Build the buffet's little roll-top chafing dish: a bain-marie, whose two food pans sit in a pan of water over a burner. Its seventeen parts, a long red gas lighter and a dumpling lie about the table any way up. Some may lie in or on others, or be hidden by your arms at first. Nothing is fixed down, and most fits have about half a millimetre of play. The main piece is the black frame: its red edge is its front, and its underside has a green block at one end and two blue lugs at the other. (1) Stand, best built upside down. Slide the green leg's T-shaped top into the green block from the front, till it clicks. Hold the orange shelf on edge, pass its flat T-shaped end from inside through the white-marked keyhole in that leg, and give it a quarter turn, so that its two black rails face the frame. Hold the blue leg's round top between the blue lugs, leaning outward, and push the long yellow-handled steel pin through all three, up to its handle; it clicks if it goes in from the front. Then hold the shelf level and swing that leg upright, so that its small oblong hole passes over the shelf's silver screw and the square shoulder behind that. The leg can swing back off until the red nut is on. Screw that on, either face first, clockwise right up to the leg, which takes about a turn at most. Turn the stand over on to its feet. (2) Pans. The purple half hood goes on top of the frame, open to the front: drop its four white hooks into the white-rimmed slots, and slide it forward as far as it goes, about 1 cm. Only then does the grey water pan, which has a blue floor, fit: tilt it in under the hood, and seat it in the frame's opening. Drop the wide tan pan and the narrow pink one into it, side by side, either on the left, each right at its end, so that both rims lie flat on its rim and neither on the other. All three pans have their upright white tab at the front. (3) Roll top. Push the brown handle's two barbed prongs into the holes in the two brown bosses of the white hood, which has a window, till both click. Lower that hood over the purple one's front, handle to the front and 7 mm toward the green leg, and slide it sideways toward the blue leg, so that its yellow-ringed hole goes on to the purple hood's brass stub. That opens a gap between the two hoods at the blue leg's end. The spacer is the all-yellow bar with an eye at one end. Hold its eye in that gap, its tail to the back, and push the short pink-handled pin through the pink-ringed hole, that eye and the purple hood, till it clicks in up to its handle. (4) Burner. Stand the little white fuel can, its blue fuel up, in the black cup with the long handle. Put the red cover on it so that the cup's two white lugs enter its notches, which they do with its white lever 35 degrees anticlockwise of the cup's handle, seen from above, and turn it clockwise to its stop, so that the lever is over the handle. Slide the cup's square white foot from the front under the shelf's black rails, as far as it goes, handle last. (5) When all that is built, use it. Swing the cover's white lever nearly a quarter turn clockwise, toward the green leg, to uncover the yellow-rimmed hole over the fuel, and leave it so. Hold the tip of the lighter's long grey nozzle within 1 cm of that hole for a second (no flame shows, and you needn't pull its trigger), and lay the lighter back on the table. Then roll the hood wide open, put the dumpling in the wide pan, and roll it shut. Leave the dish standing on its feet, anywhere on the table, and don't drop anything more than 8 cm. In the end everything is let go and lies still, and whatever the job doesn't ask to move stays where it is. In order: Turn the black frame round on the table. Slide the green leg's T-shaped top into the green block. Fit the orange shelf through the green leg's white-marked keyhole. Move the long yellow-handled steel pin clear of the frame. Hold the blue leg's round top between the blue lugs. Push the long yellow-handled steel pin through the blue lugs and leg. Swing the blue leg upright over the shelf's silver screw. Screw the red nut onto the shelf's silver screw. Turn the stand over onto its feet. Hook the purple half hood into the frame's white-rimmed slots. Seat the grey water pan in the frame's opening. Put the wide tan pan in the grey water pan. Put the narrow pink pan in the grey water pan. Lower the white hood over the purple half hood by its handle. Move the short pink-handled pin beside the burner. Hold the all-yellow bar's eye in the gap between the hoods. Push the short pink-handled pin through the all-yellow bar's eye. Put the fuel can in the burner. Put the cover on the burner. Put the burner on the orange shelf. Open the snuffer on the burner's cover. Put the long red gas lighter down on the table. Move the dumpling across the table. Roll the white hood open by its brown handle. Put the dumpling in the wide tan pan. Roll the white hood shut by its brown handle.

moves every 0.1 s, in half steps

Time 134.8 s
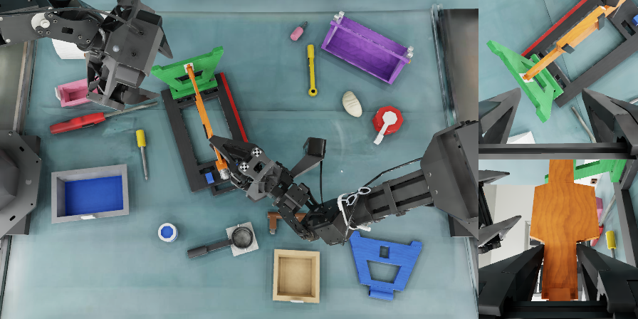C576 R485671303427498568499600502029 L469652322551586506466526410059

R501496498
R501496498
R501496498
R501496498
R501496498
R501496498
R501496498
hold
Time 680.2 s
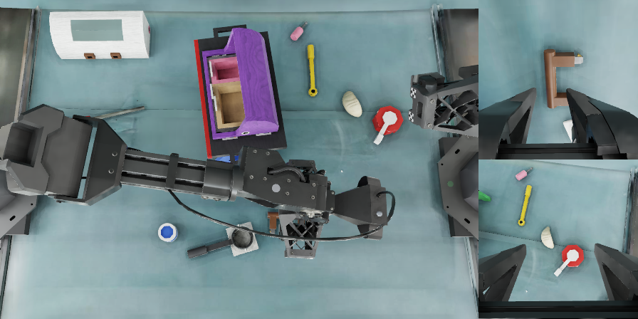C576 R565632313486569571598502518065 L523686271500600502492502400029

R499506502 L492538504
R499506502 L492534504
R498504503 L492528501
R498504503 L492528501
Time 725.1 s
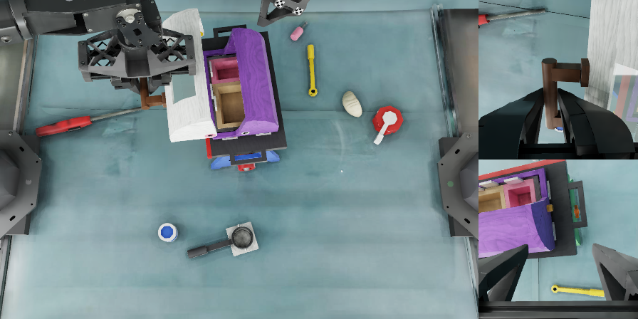C576 R506649348452585479500524597060 L462650317487599497599513509010

R492468497501500508500 L519518504
R492468494501500508500 L518516503
R492468494501500508500 L517514500
R493468495501500508500 L517514500
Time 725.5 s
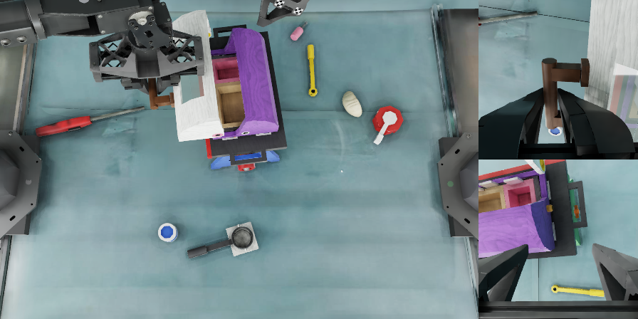C576 R506649348452585479500524597060 L465652317488599498599513509010

R492468497503500510500 L516514499
R493468495501500508500 L517512497
R493468495501500508500 L512510496
R493468495501500508500 L508506496
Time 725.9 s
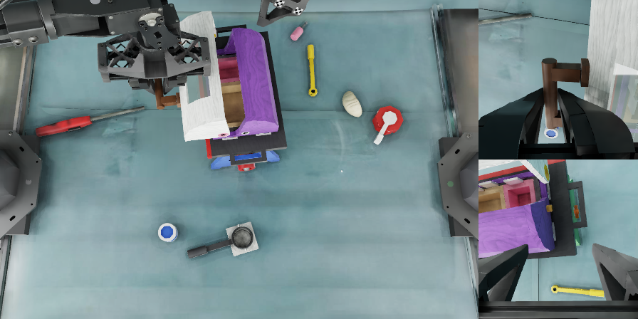C576 R506649348452585479500524597060 L467654318487599498599513509010

R493468495501500508500 L503504495
R493468495501500508500 L503502495
R493468495501500508500 L503502495
R493468495501500508500 L503502495
R493468495501500508500 L503502495
R493468495501500508500 L502502494
R493468495501500508500 L502502494
R493468495501500508500 L502502494
R493468495501500508500 L501502496
R493468495501500508500 L501502496
R493468495501500508500 L501502496
R493468495501500508500 L501502496
R493468495501500508500
R493468495500500510500
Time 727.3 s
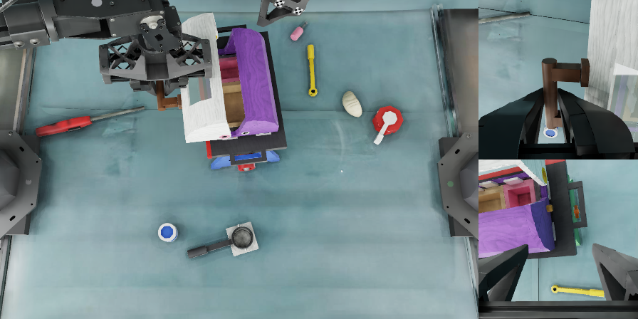C576 R506649348452585479500524597060 L467654318488599498599513508010

R493468495500500510500
R495470497501500508500
R495472497503500507500
R497470498503500507500
R495470497503500507500 L507506500
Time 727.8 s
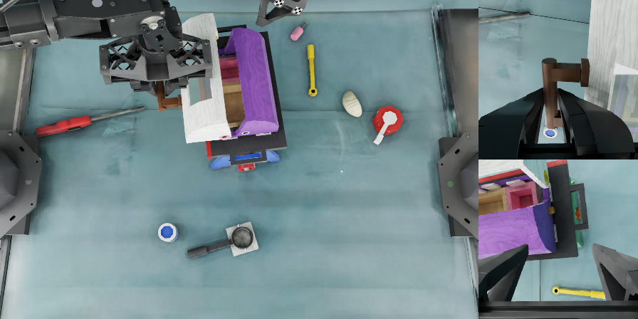C576 R505649347451585478499525597060 L467654317488599498599513508010

R497472498503500507500 L513512502501500498490
R497472498503500507500 L510510502
R497472498503500507500 L513508502501500496490
R497472498503500507500 L513508502
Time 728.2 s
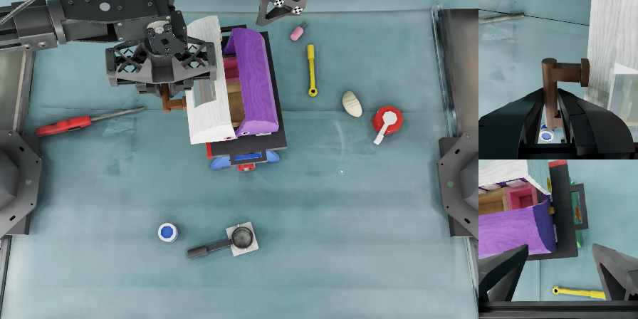C576 R505648347451585478499525597060 L469657318488599498599512508010

R497472498503500507500 L515510503501500496490
R497472498503500507500 L515510503
R497476498503500507500 L517508504
R497476498503500507500 L515508506502498497490
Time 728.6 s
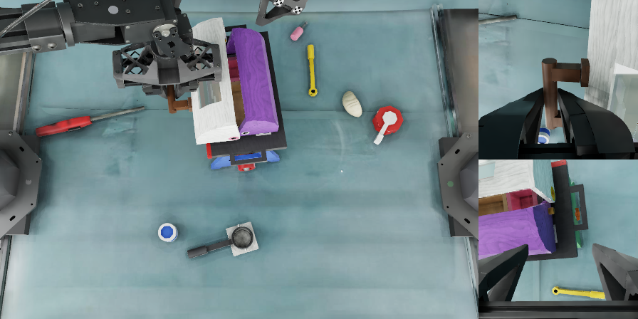C576 R505648348451584478499524597060 L471659318489599498599511509010

R498476496503500507500 L512502504
R498476496503500507500 L508498503
R498476496 L505496503
R499476494 L503498502
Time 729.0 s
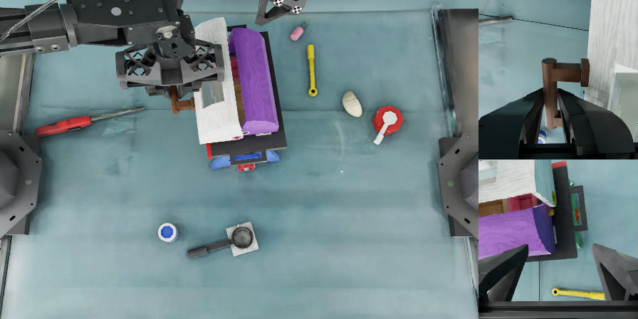C576 R505648348451584479499524597060 L472660319490600499599510509010

R499476494 L503498502
R500476497
R499476494
R499476494
R500476497
R499476494
R500476497
R499476494
R499476494
R499476494
R501484498
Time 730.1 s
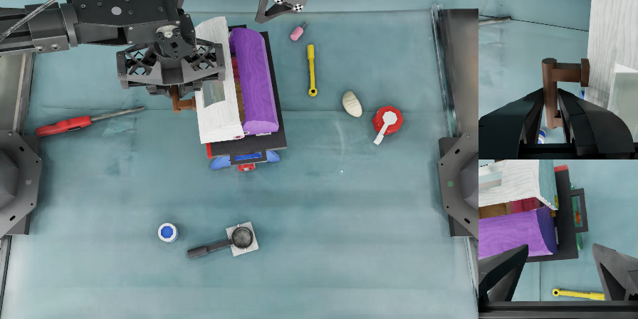C576 R505646347449584479499523597060 L472659319491600499599509509010

R500492497
hold
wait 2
L504504501
L509508501
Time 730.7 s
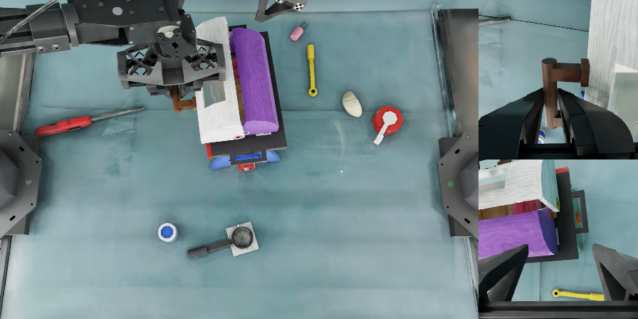C576 R504645347449583479499523597060 L473660319491600499599509509010

L507506500
L509506501498500499490
L512506501
L509504501
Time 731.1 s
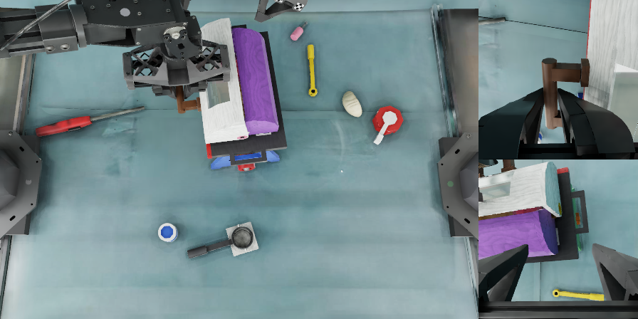C576 R504645347448583479499523597060 L474661319491600499599510509010

L510506500500500497490
L512506501
L510506500
L504502501
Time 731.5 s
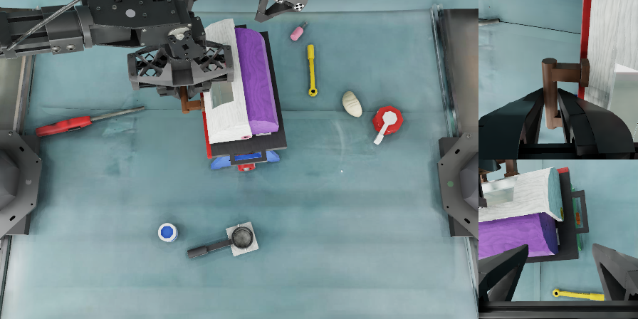C576 R504645347448583479499523597060 L476662319491600499599509509010

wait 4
L501498496
L502498494
L502498494
L501498491
L500498493
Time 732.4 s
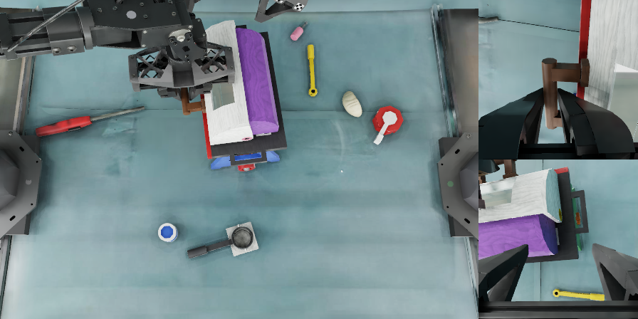C576 R505645347448583479499523597060 L476662319492600499599509509010

L500498493
L499498492
L500500490
L500498493
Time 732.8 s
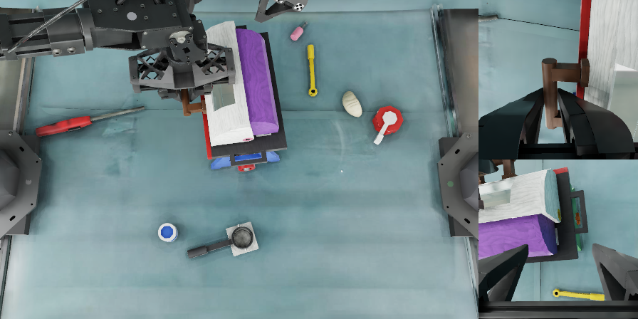C576 R505645347448583479499523597060 L476662318492600499599509510010

L500498493
L499498492
L499500492
L499500492
L500498493
L500498493
L499498494
L499498494
L499498494
L499498494
L499498494
L498500496
L499498494
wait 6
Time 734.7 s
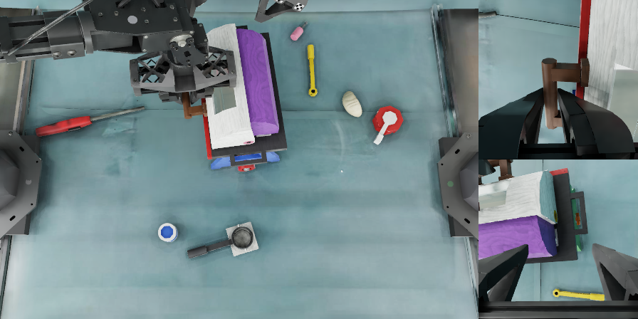C576 R505645347448583479499523597060 L477662317492600499599508509010

L496500502
L498500503
L498500503
L498500503
L495500504500502500490
L495500504
L497500505
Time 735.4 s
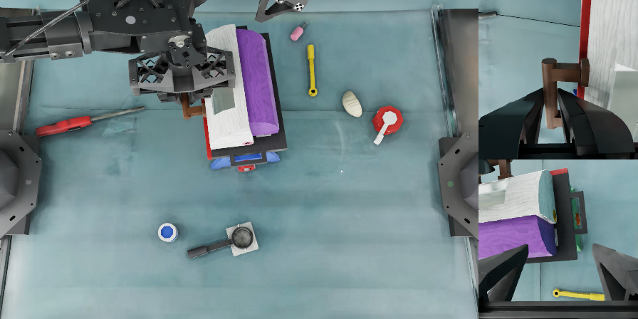C576 R505645347448583479499523597060 L476662317492600499599508509010

L497500505
L497500505
L497500505
L497500505
L497500505
L497500505
L497500505
L497502505
L498502503
L498500503
L498500503
L498500503
L498500503
L498500503
L498500503
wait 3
L498500503500500500520
L498500503500500500520
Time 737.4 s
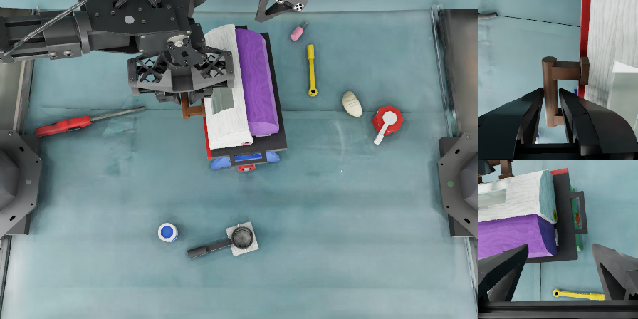C576 R504645347448583479499523597060 L476662317492600499599508507020

L500500503500500500515
hold
L499504502
L499504502
L499504502
L499504502
L499504502
L499504502
L500504503
L500504503
hold
L500504503
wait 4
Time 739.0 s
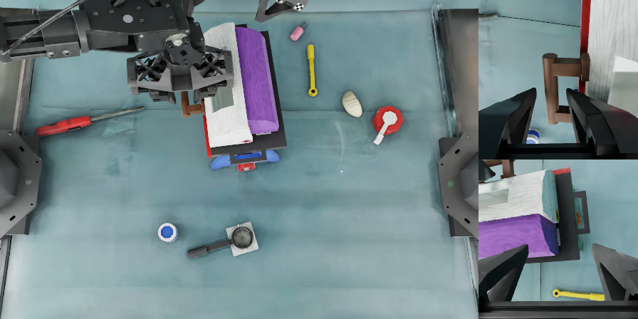C576 R505645347448583479499523597060 L476662317492600499599508507028

R516498494498516499466 L502482501
R534496487497532498466 L502464501
R545490485498542499479 L507444500
R546488483497544500500 L510434500
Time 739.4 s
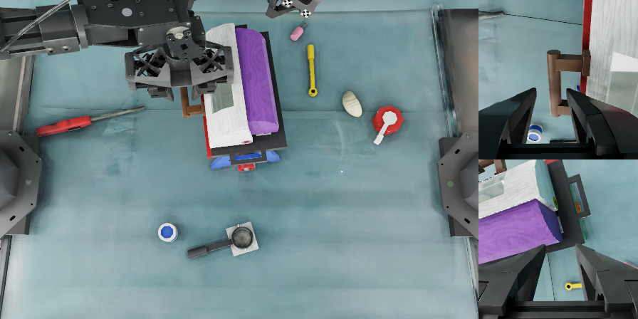C576 R509645346447584486515525596027 L476659317490600498599510507028

R546490486498544499500 L509450501
R546492486498542499500 L507466500
R546496486497540498500 L507476500
R545498488497540498500 L507478500
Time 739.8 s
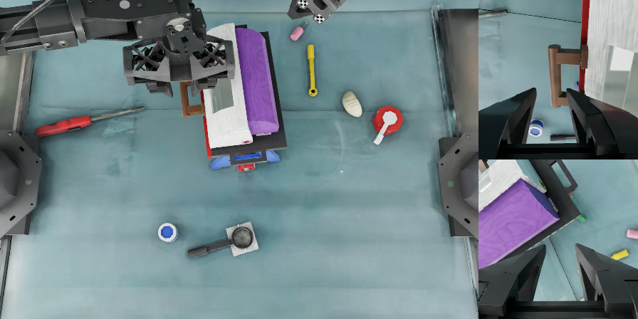C576 R519643344446584501544527585027 L476655317490599498599510507028

R546504493497542498500 L506480499
R546510498498542499500 L506482499
R541524507498540496500 L506482499
R534534514498540496500 L506482499
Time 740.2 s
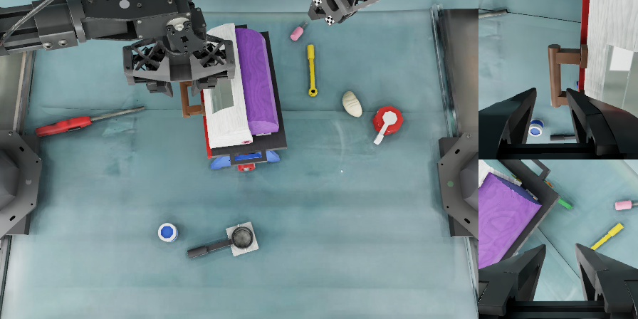C576 R528644345449585514566529569027 L476655317490599498599510507028

R523544519498542496500 L506482499
R514548522498542496500 L506482499
R507550522498540496500 L506484499
R502556518498538496500 L506490499
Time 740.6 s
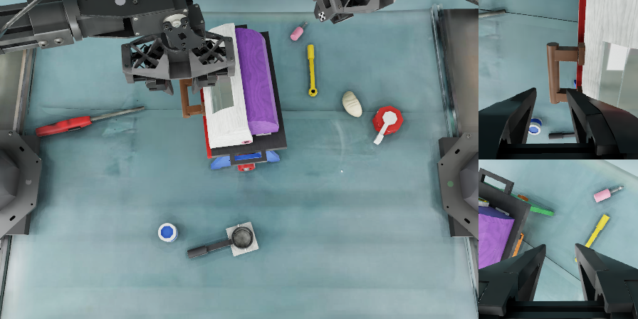C576 R531650349455585526583530547027 L476653317492600499599508508028

R498562520497538493500 L503496500
R495564521496540492500
R493564520496538492500
R492564519497538493500
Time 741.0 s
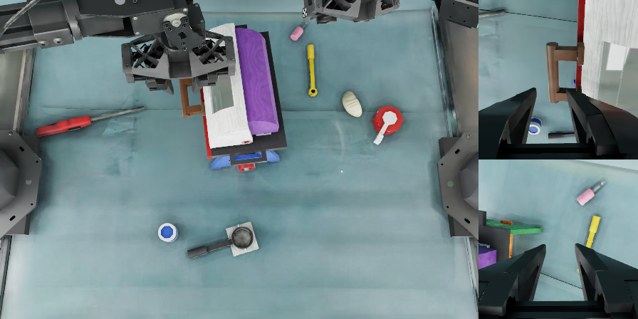C576 R531658353463587534592530524027 L476653317492600499599508508028

R490564518497538493500
R489564516497538493500
R489562519499536492500
R486558520497536493500
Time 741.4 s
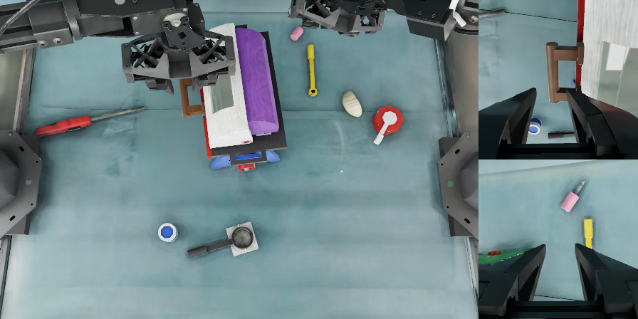C576 R531669356477589540596528493027 L476652317492600499599508508028

R483552520499536494500
R482550522499538494500
R485534514502522494500
R486532512502518494500
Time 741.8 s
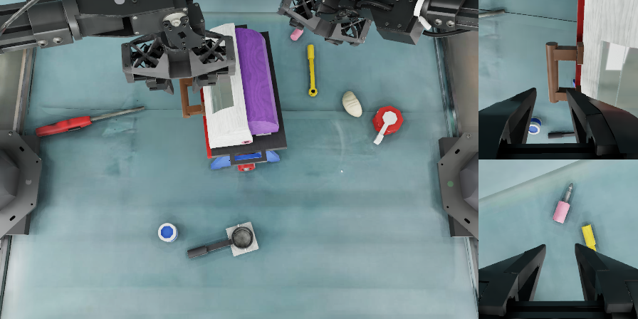C576 R531676359487590543593526473027 L477652317492600499599508508028

R485530514501522496500
R485534511501522496500
R487522508501512496500
R487518505501508496500
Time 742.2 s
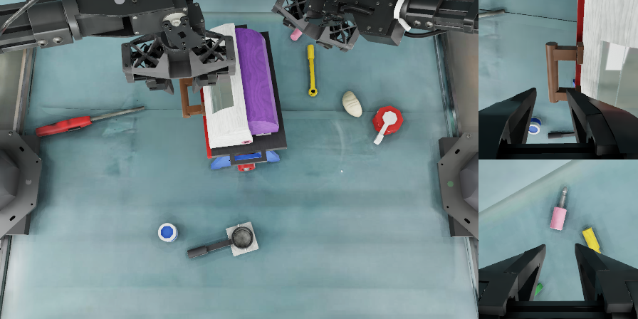C576 R530680361495590543588525459027 L477652317492600499599508508028

R487516508500510497500
R487520508501510498500
R488520506502510497500
R488518506502510497500
